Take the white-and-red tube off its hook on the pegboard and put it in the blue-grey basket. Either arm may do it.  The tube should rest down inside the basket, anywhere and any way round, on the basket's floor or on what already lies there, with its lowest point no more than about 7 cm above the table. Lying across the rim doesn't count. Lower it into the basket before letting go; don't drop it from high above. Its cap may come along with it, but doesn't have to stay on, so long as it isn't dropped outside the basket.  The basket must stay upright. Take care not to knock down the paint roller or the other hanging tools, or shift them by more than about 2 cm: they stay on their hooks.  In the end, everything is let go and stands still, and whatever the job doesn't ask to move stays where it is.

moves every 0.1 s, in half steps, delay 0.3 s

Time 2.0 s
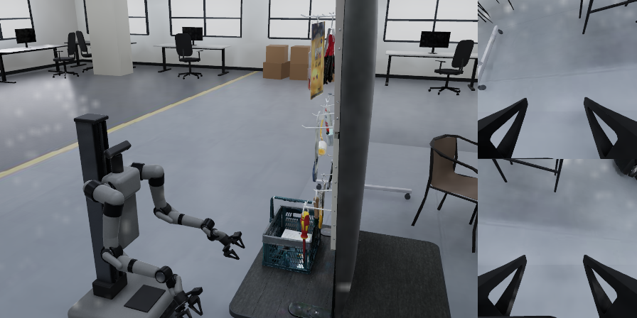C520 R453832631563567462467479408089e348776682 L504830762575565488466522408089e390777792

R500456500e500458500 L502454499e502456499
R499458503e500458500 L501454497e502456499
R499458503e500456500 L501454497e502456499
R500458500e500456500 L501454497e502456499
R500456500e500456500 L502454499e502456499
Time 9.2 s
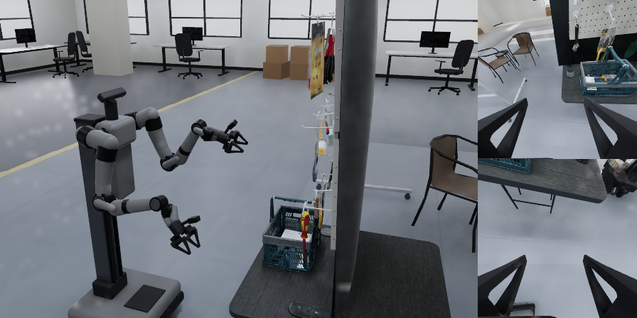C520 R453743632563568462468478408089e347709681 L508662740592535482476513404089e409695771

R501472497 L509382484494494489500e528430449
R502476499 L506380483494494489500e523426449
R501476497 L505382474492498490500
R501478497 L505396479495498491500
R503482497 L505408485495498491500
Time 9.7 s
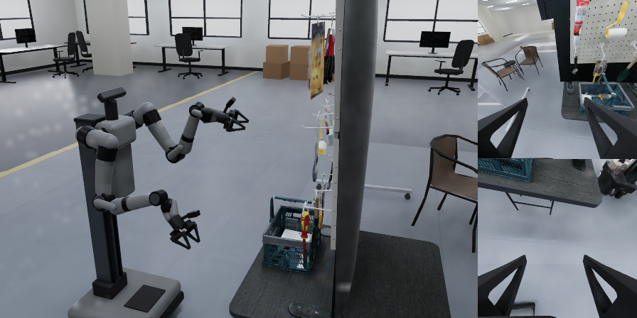C520 R453737632563568462468478408089e348708679 L509633735596525484481510402089e418679761

R504488499 L505440492496498495500
R502490499 L506466498
R501492497 L504488500
R501494497 L507500506e496498489
R501496497 L506504504
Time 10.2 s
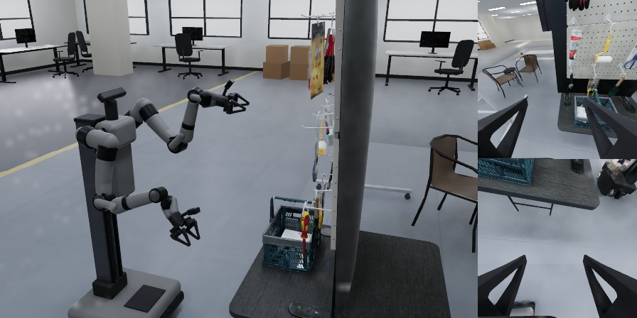C520 R453733632563567462468478408089e348708679 L510611730597518482481507402089e422665754

L504504499
L504506499
L504506500
L503504501
hold
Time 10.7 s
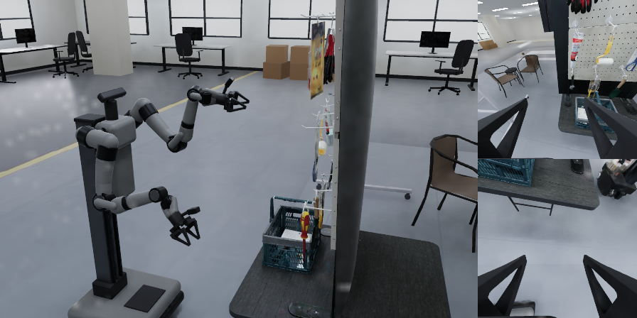C520 R453733632563567462468478408089e348708679 L510610731597518484483507402089e422663752

hold
hold
hold
hold
hold
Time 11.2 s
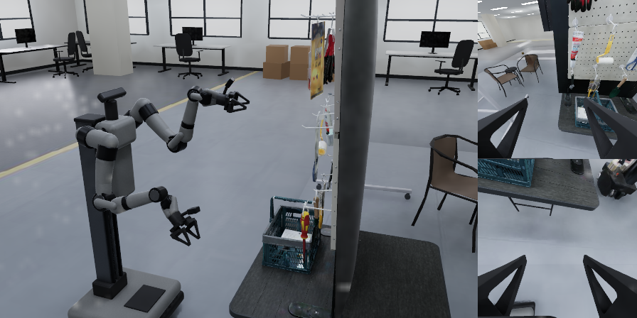C520 R453733632563567462468478408089e348707678 L510610731597519484482507402089e422663752

B505499500
B510498500
B515497500
B518496500
B519496500
B519495500
B519495500
B519495500
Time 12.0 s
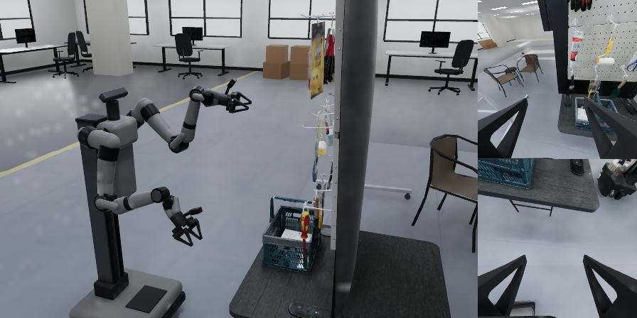C520 R456733630563567462468478408089e351707677 L513610729597519484482507402089e425663751

B519495500
B519496500
B519496500
B519496500
B519495500
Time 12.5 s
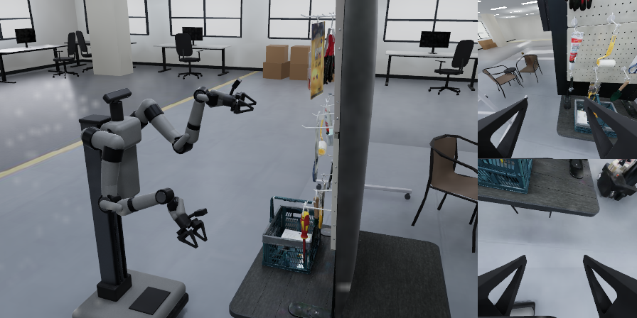C520 R461733627563567462468478408089e357707673 L519610726597519484483507402089e430663747

B519495500
B519495500
B519495500
B519495500
B519495500
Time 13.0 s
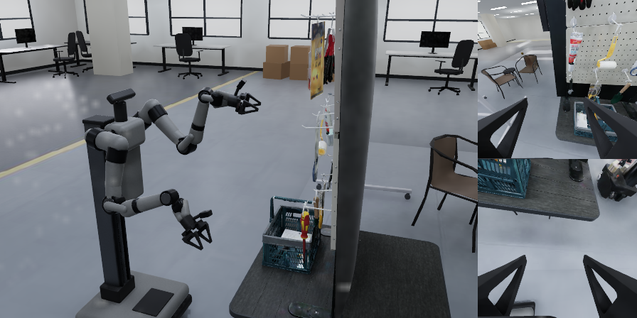C520 R467733623563567462468478408089e362707670 L524610723597519484483507402089e436663744

B519495500
B519495500
B519496500
B519496500
B519496500
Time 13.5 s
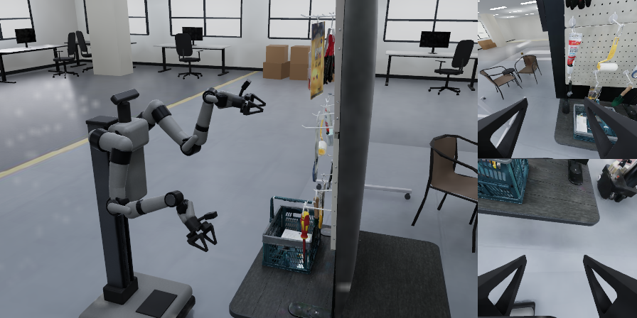C520 R472733620563567462468478408089e367707667 L529610719597519484483507402089e441663741

B519495500
B519495500
B519495500
B519495501
B519495500
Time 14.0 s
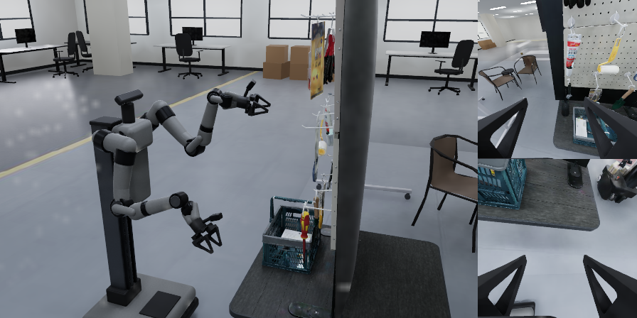C520 R478733617563567462468478408089e373707664 L535610716597519484483507402089e446663737

B519495500
B519495500
B519496500
B519496500
B519496500
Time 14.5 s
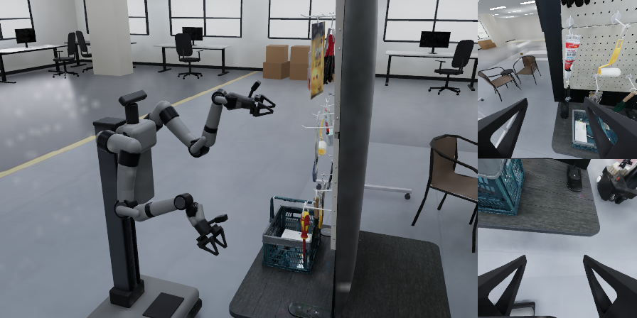C520 R482733614563567462468478408089e377707661 L539610713597519484483507402089e451663734

B519495500
B519495500
B519495500
B519495500
B519495500
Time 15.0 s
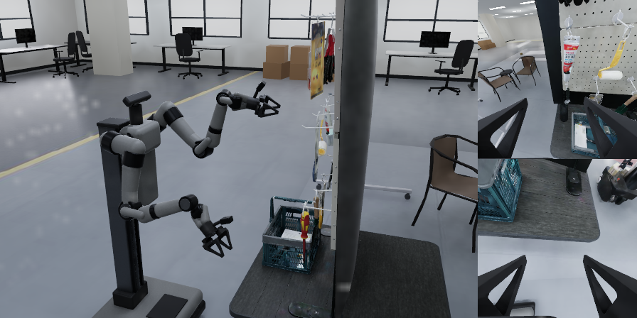C520 R488733610563567462468478408089e383707657 L545610710597519484483507402089e457663731

B519495500
B519495500
B519496500
B519496500
B519496500
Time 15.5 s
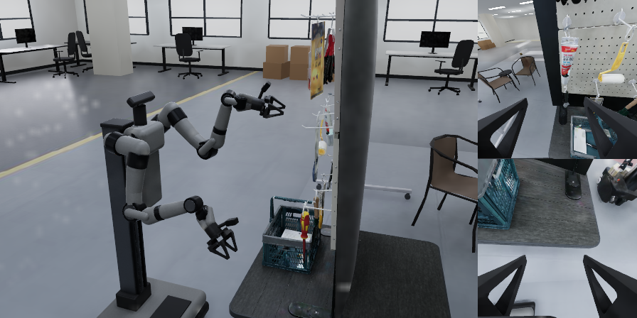C520 R494733607563567462468478408089e389707654 L551610706597519484483507402089e462663727

B519495500
B519495500
B519495500
B519495500
B519495500
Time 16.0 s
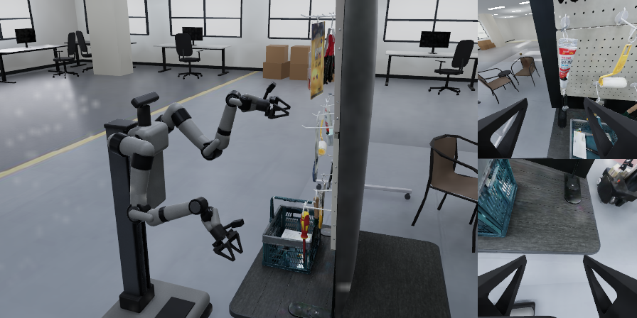C520 R499733604563567462468478408089e394707650 L556610703597519484483507402089e468663724

B519495500
B519495500
B519495500
B519496500
B519496500
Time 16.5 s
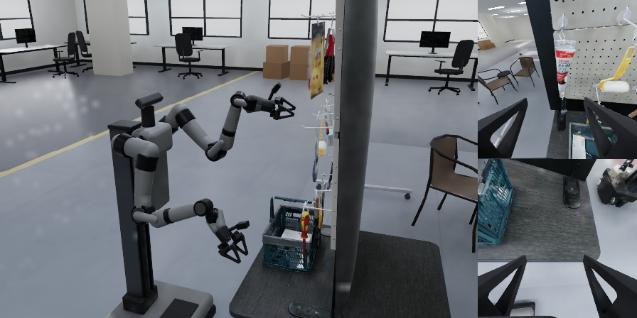C520 R504733601564567462468478408089e399707647 L561610700597519484483507402089e472663721

B519496500
B519495500
B519495500
B519495500
B519495500
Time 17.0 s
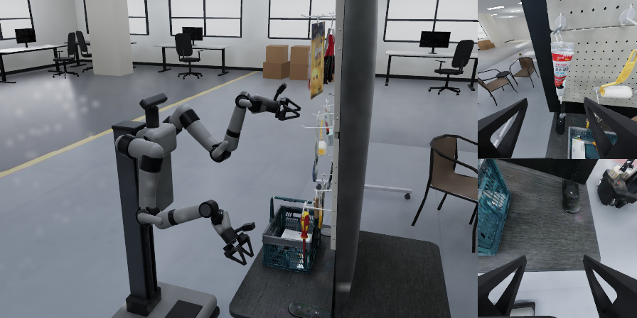C520 R510733597564567462468478408089e405707644 L567610696597519484483507402089e478663718

B519495501
B514496500
B509497500
hold
hold
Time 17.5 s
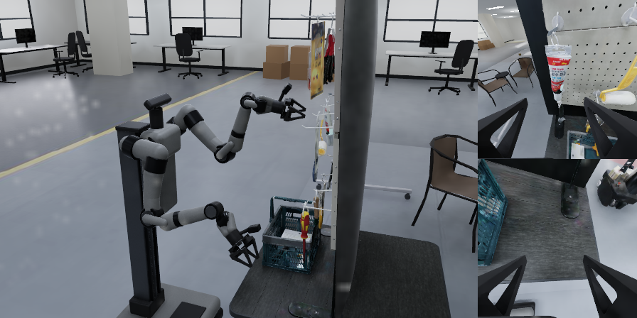C520 R515733594564567462468478408089e410707641 L572610693597519484483507402089e483663714

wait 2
L522500496
L541500491499498498500
L562504488
L563500485
L552498489
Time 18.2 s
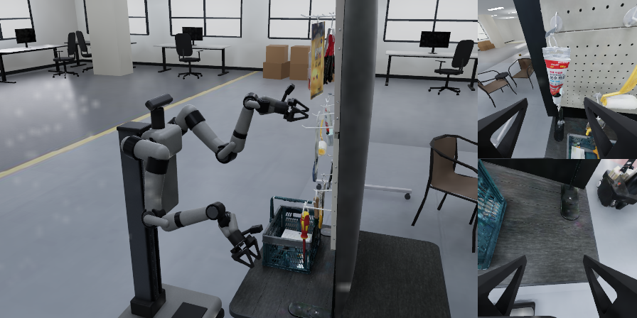C520 R516733593564567462468478408089e411707639 L576611692597518484483507402089e485662713

L540496492502498499494
L534496494502500499494
L530498495500500500494
L525498497
L514496497
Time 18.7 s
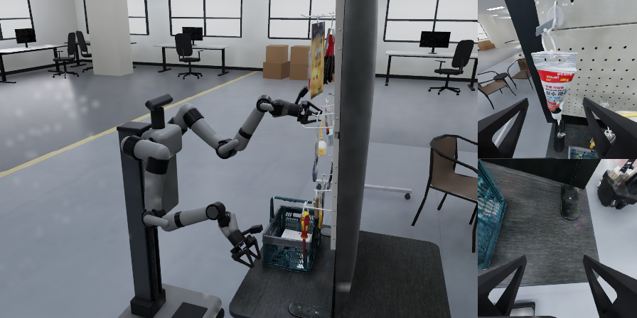C520 R516733593564567462468478408089e411707639 L590612689597518485483507402085e485656711

L509496497500500500493
L512496498499500498494
L514500497
L514502497
L514500497
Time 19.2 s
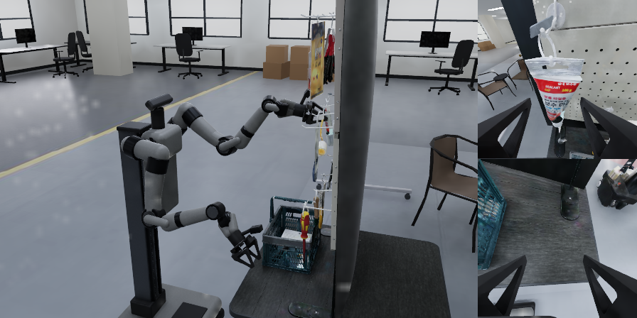C520 R516733593564567462468478408089e411707639 L595613688597518485483508402076e486653711

L512496498e497482491
L506496498498500501494e497486491
L501496497500500500494
L499496496500500500488
L499498498500500500488
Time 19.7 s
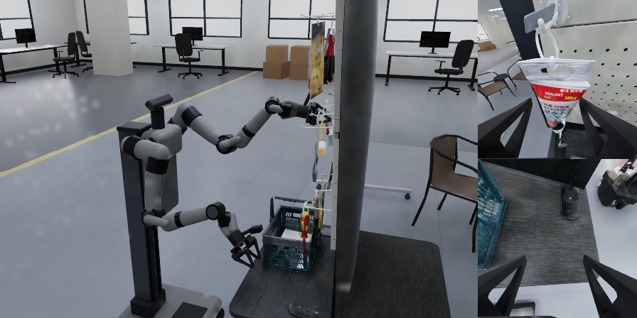C520 R516733593564567462468478408089e411707639 L598614688597518485484507402074e486651710

L499498498500500500488
L500498500500500500488
L500498500500500500488
L500498500500500500488
L500498500500500500488
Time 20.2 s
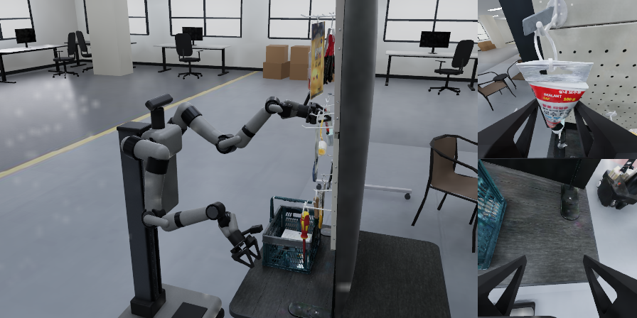C520 R516733593564567462468478408089e411707639 L598613688597518485484507402055e486650710

L500498500500500500488
L500498500500500500494
L500498500500500500494
L500498500500500500494
L500498500500500500504
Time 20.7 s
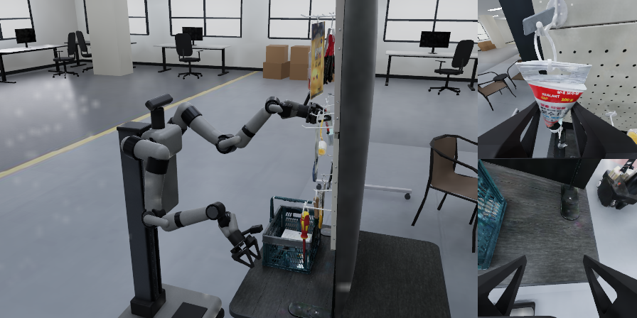C520 R516733593564567462468478408089e411707639 L598613688597518485484507402045e486650710

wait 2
L498492501
L494482502
L487478505
L479480506
L473484508
L470488507
L459500515501500502500
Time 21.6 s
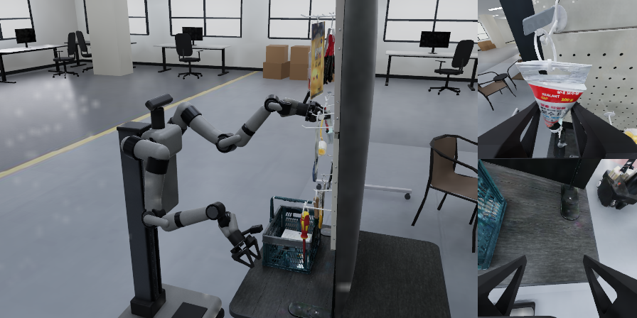C520 R516733593564567462468478408089e411707639 L597611688597518485484507402045e486650710

L448502520501500504500
L434504524501502504500
L426510524
L440538516502502506500
L456566503502502510500
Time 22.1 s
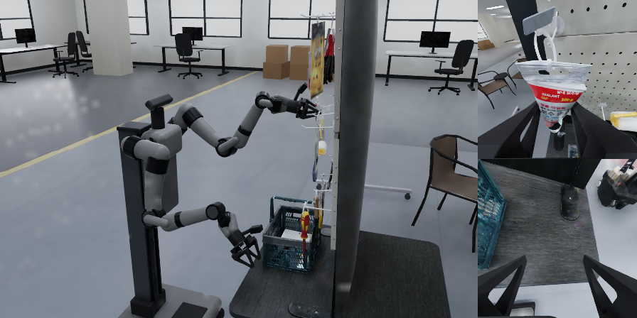C520 R516733593564567462468478408089e411707639 L585609690597519484482507402045e485655711

L478596491503504518500
L487606483505504524500
L492612479505506524500
L493610475503506520500
L492614473501506519500
